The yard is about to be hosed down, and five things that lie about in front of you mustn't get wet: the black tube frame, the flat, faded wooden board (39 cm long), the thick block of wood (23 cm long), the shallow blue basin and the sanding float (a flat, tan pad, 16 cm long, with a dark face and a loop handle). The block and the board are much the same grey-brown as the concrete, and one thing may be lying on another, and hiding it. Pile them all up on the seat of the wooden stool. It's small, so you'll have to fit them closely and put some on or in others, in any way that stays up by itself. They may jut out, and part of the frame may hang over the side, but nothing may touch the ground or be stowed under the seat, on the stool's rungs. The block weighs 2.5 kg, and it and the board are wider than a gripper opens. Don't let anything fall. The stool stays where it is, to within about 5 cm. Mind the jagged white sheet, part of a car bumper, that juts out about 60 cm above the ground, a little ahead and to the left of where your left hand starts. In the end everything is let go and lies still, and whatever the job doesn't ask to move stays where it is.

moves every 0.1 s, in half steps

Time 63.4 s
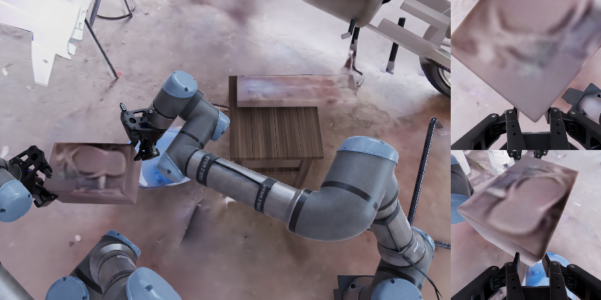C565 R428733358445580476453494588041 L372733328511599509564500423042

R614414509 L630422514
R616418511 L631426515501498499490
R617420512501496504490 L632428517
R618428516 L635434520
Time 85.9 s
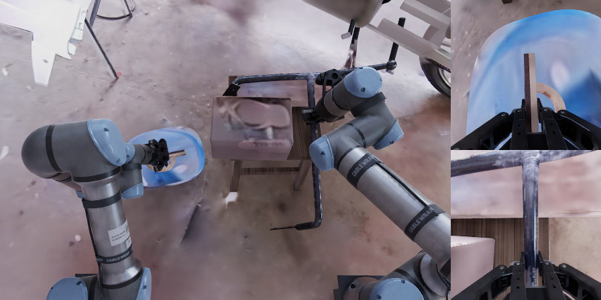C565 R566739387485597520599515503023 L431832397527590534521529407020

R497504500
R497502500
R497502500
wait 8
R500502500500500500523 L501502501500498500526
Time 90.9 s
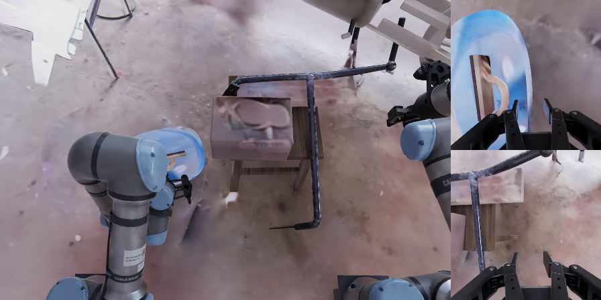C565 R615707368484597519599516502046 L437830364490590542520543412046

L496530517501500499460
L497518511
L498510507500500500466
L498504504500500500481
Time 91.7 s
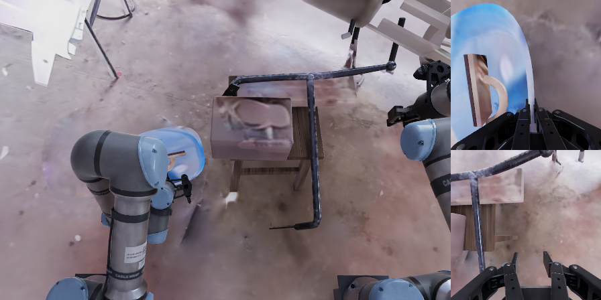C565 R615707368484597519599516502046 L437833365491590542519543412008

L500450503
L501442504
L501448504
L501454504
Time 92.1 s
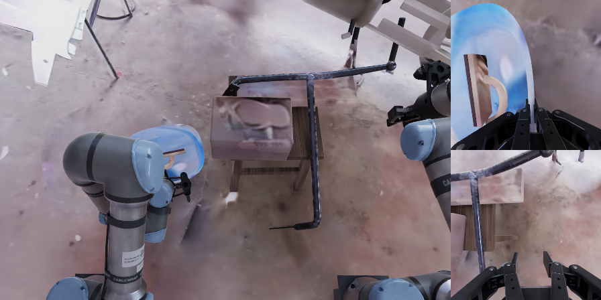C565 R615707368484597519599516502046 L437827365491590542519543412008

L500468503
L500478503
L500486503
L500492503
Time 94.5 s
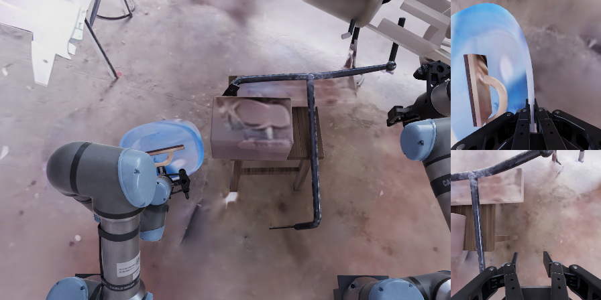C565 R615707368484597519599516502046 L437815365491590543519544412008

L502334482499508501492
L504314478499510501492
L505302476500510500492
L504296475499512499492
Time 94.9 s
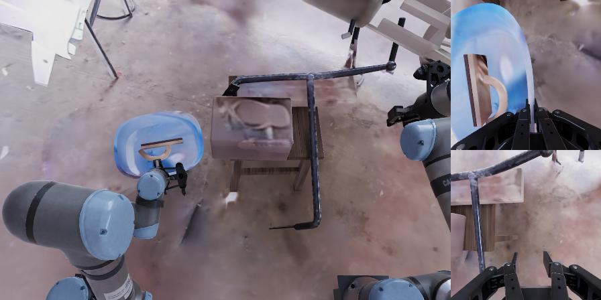C565 R615707368484597519599516502046 L437794363492590543515544411008

L505292473499512499492
L504290472499512499492
L504288472500510500492
L503288470499510501492
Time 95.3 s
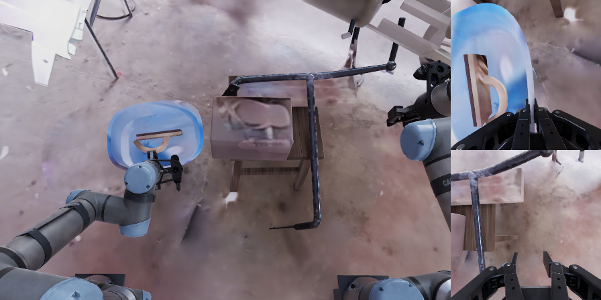C565 R615707368484597519599516502046 L438769360495590543511543411008

L501288466499510501492
L503288462499510501492
L502288455499512499492
L502290449499512499492
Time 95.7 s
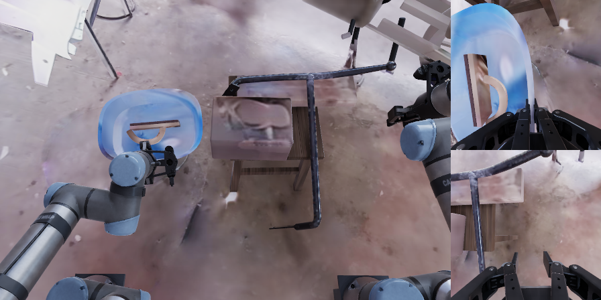C565 R615707368484597519599516502046 L438744356496590543507543410008

L501290445499512499492
L500290441500510500492
L507298442500510500492
L514304441500510500492
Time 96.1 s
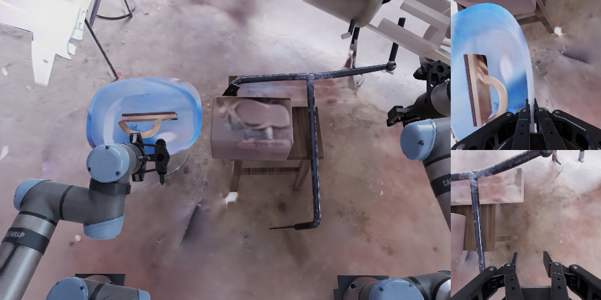C565 R615707368484597519599516502046 L438719350498590543504543410008

L536328448500510500492
L559348454499510499492
L592380467497508500492
L620408477499506501492
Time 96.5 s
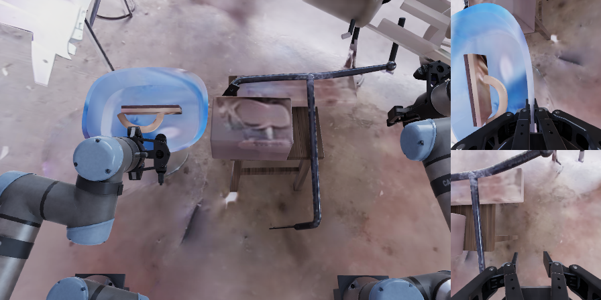C565 R615707368484597519599516502046 L444700345500591542500542409008

L653442490
L679466496
L697482501
L708492505500502500492
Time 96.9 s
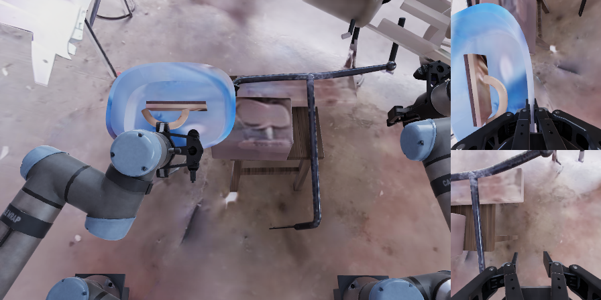C565 R615707368484597519599516502046 L461694344500591542499542409008

L715498506
L718500506
L711508508
L704512506500502500492
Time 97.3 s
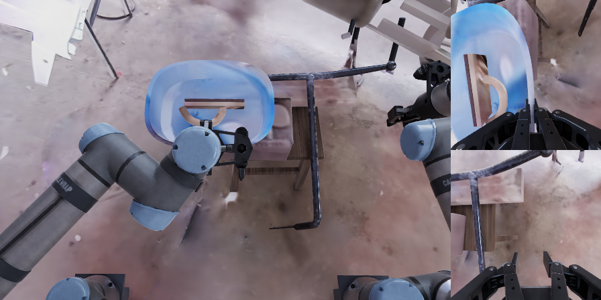C565 R615707368484597519599516502046 L489694345500591542498542409008

L680524506
L658532504
L623540504
L595544503
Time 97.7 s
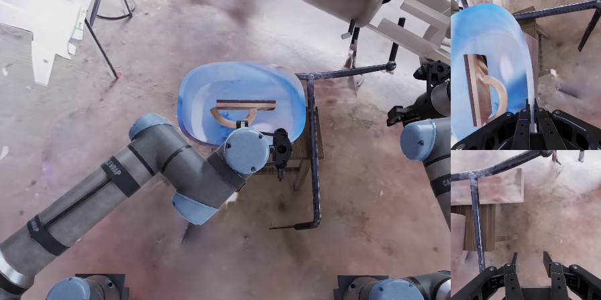C565 R615707368484597519599516502046 L507696345501591542498542409008

L562544503
L537542502
L521534502
L510526502
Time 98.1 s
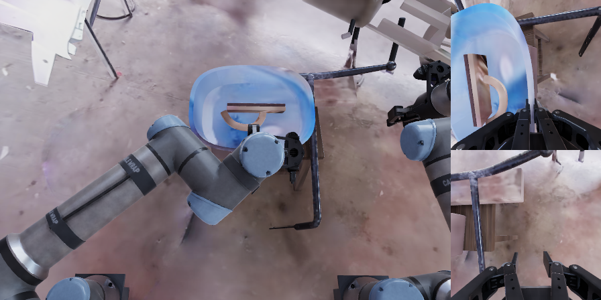C565 R615707368484597519599516502046 L514701346501591542498542409008

L504520502
L503512500
L501508501
L501506501
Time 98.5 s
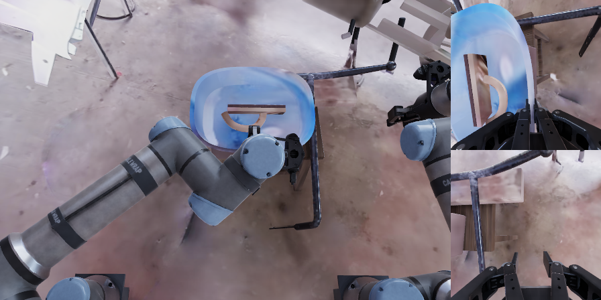C565 R615707368484597519599516502046 L515703346501591542498542409008

L501506501
L501504501
L501504501
L501504501
L501504501
L501504501
L501504501
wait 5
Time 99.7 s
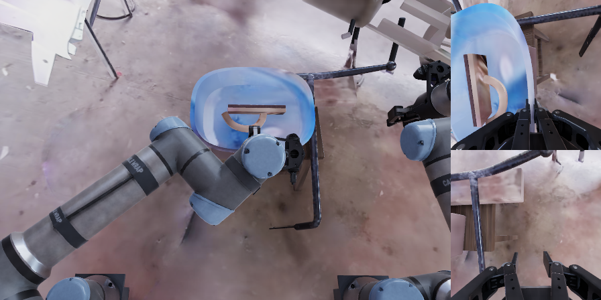C565 R615707368484597519599516502046 L515703346501591542498542409008

L500500500500502500538
L500502500500502500538
L500502500500502500538
L500502500500500500538
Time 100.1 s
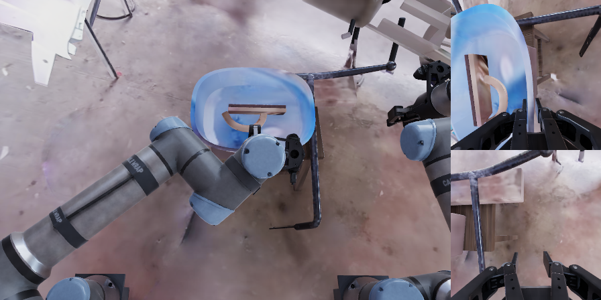C565 R615707368484597519599516502046 L515703346501591542497542409025

L500494494499500499528
L499484490499500499514
L499464482
L498446474
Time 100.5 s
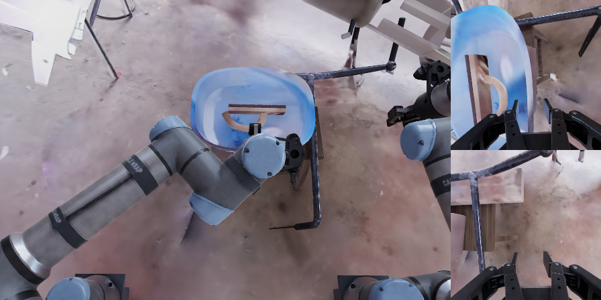C565 R615707368484597519599516502046 L515702345501591542497542409046

L499424463
L498406456
L498404453
L496404455
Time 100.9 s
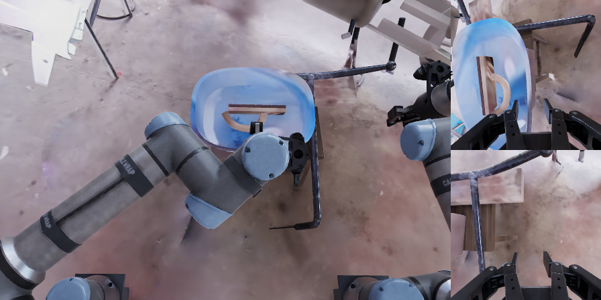C565 R615707368484597519599516502046 L515694342501591542497542409046

L497420462
L496436469
L497456479
L498474486
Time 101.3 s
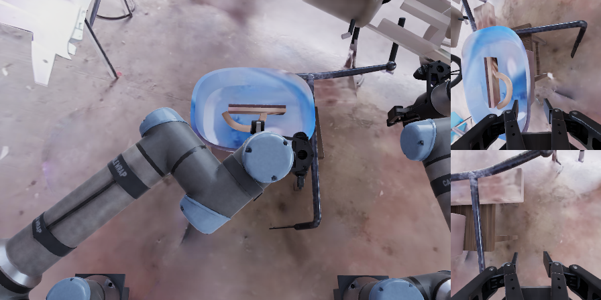C565 R615707368484597519599516502046 L515684337501591542497542409046

L498484491
L497492494
L499494496
L497496497
L497496497
L497496497
L497496497
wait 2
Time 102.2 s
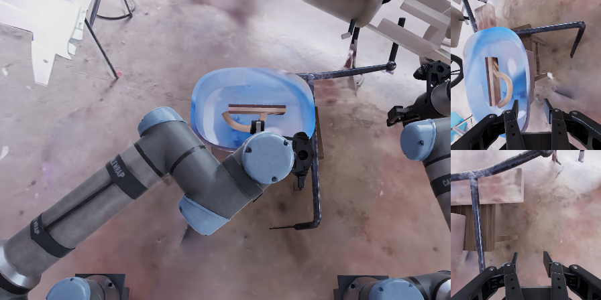C565 R615707368484597519599516502046 L515683336501591542497542409046

hold
hold
hold
hold
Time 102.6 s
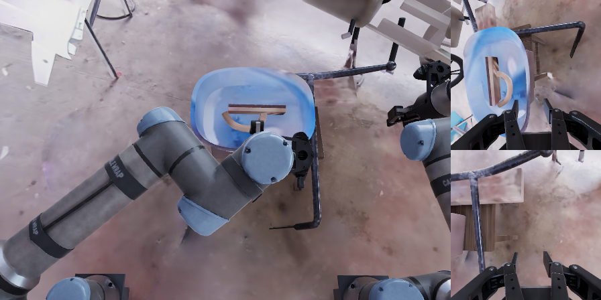C565 R615707368484597519599516502046 L514683336501591542497542409046

hold
hold
hold
hold
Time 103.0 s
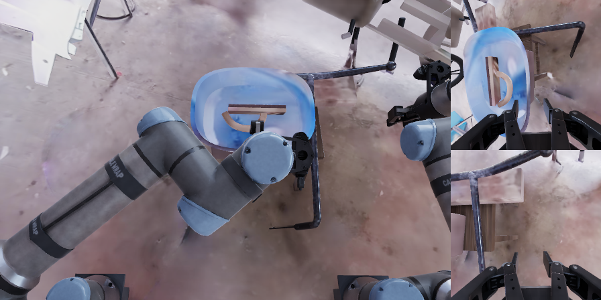C565 R615707368484597519599516502046 L514683336501591542497542409046

hold
hold
hold
hold
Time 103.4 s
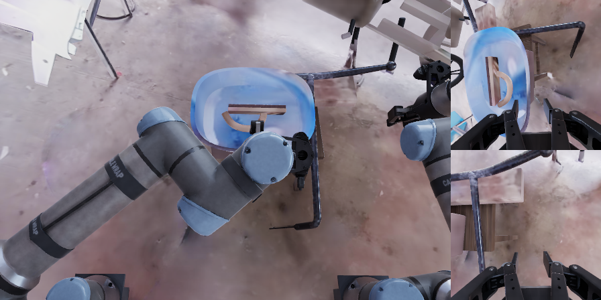C565 R615707368484597519599516502046 L514683336501591542497542409046

done
